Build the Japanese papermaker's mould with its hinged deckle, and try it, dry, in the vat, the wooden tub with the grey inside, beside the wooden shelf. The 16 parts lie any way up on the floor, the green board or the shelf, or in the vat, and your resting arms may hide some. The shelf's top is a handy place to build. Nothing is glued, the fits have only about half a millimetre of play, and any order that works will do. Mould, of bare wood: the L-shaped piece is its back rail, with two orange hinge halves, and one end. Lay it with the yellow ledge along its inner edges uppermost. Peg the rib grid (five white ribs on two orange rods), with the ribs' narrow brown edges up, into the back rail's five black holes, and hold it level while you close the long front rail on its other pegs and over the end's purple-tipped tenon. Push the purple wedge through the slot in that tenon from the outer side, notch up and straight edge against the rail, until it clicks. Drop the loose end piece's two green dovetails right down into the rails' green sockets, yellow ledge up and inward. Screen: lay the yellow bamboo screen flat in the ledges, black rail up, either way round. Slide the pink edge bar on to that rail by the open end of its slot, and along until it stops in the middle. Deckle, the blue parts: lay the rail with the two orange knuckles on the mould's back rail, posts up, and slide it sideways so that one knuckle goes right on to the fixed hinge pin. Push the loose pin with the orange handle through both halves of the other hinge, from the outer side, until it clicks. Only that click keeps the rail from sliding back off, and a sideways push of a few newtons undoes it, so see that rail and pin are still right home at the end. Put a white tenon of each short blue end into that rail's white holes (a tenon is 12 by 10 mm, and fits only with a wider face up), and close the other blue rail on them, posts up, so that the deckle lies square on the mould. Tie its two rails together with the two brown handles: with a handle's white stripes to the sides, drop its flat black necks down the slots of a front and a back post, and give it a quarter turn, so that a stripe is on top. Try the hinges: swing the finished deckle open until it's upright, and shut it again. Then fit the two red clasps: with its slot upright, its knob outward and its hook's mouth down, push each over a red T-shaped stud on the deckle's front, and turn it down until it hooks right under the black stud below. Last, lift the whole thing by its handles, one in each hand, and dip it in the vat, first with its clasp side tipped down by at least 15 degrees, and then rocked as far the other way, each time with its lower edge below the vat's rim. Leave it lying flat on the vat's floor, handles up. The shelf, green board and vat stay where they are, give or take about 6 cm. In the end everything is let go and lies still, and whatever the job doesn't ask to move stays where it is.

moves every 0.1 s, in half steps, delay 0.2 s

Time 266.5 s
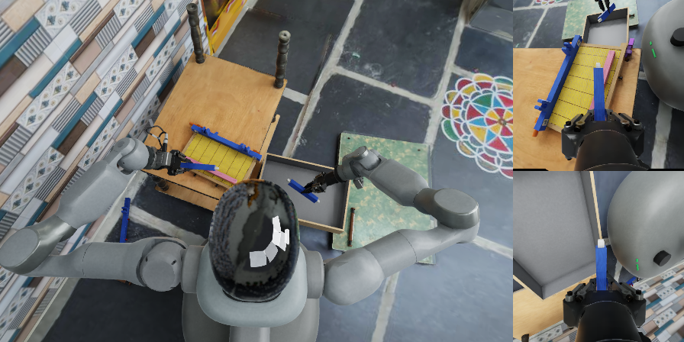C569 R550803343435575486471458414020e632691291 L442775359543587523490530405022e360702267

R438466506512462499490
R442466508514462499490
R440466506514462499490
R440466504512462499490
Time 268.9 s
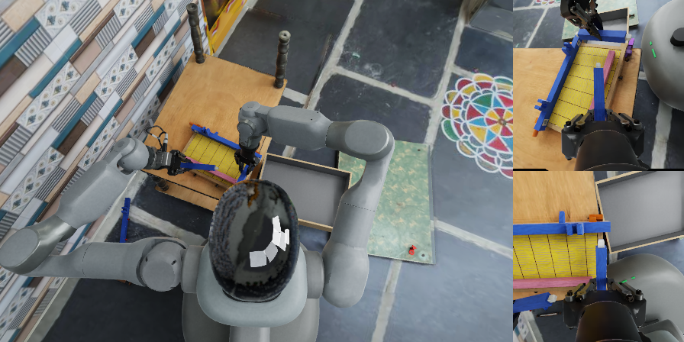C569 R493776351490597477590499456020e575669332 L442775359543587523490530405022e360702267

R498516502
R498514500
R498516500
R498516500500498500490
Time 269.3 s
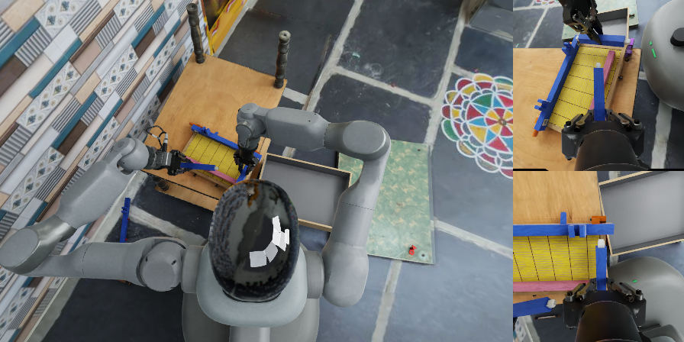C569 R493780351490597477590499456020e575672333 L442775359543587523490530405022e360702267

R498514500
R496508500
R496504498
R498502498
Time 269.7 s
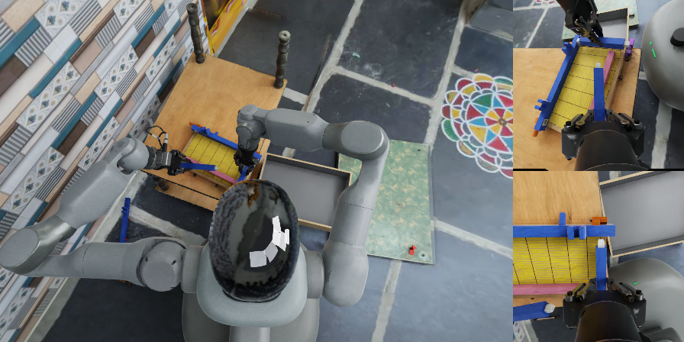C569 R493782351490597477590499456020e575673333 L442775359543587523490530405022e360702267

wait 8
R500506500
R502510500
R504512500500500502490
R504510500
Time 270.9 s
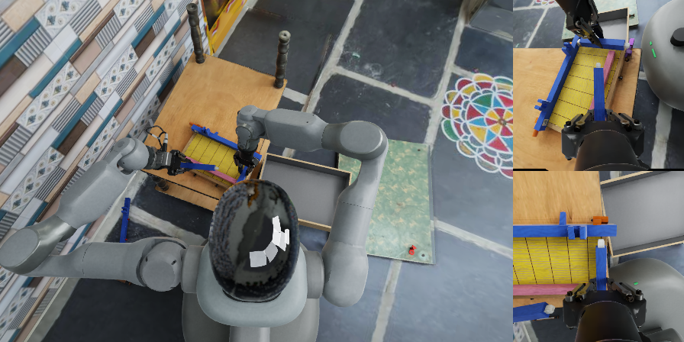C569 R492783351490597477590499457020e574673334 L442775359543587523490530405022e360702267

R506510498
R506510500
R506506500
R504502500
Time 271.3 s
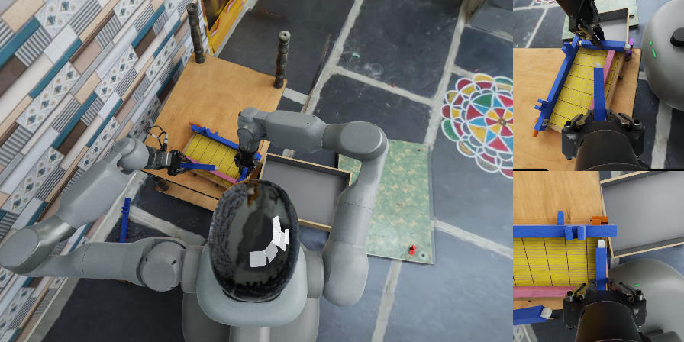C569 R493785351489597477590500457020e575674334 L442775359543587523490530405022e360702267

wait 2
R504500504
R506500506
R506500506
R504500504
R504500504
